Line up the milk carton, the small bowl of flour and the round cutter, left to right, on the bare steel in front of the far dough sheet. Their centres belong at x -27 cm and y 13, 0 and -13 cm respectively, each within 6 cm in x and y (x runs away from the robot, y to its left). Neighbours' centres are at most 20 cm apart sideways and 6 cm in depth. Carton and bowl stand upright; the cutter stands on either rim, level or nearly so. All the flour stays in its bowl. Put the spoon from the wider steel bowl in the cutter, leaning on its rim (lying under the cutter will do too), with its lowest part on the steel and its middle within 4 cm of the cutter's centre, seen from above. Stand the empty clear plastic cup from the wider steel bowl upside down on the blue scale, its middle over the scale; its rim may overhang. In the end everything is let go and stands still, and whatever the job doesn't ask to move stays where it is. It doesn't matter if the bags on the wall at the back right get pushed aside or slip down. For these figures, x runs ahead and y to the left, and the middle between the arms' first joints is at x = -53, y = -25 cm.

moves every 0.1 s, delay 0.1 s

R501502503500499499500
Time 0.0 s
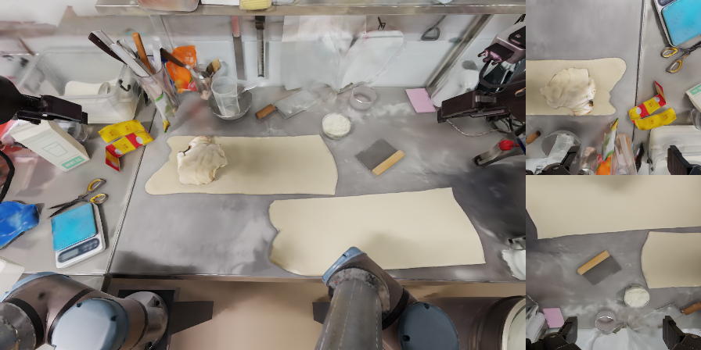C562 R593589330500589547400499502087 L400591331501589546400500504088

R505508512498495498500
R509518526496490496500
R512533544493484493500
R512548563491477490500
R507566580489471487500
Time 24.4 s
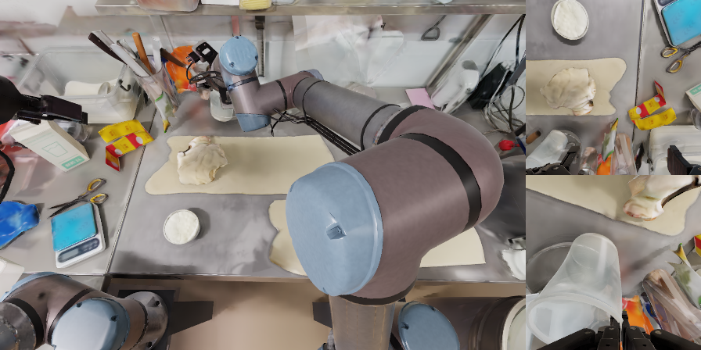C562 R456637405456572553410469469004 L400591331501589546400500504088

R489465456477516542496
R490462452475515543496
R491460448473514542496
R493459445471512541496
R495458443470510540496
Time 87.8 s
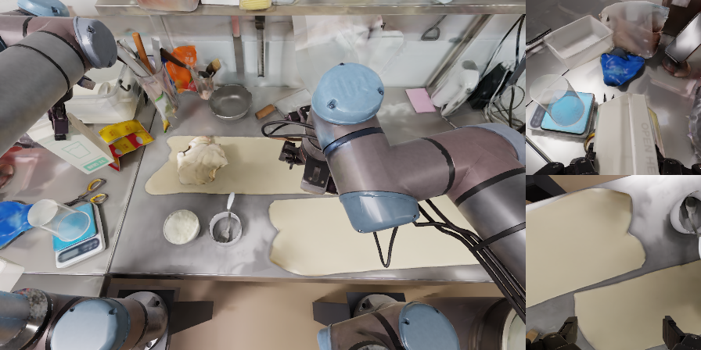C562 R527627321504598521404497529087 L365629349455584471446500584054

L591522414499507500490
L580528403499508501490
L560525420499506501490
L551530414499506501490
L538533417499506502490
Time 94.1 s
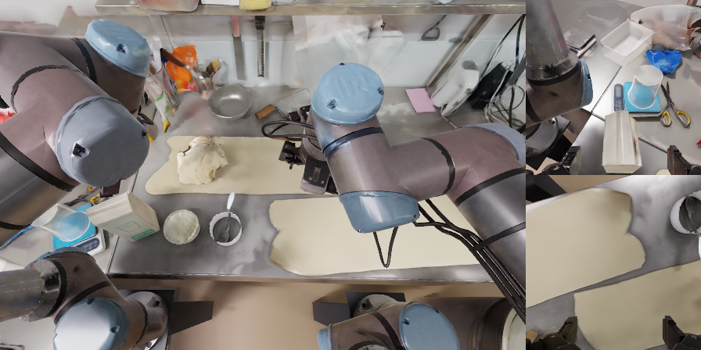C562 R527627321504598521404497529087 L410615309449583476457500590087

hold
hold
hold
hold
hold
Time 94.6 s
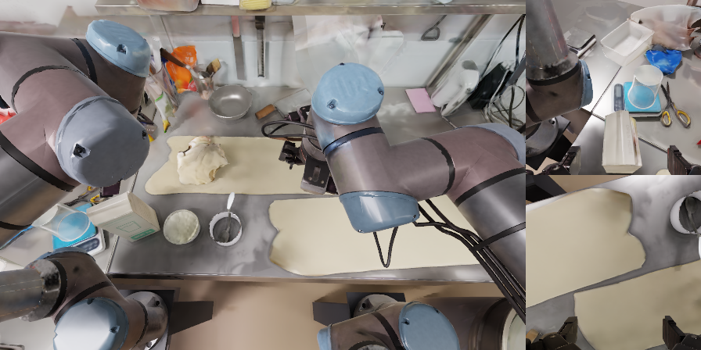C562 R527627321504598521404497529087 L410615309449583476457500590087

done
